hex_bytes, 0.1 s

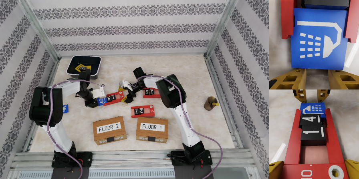R -111 878 545, -87 43 -24, -27 0 96, 70. L -270 880 498, 23 97 10, 33 2 -94, 24. Camera 893, -2 83 56, 100 3 0

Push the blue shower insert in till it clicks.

8008008008008008005E17D08017EF80680C7FABDD
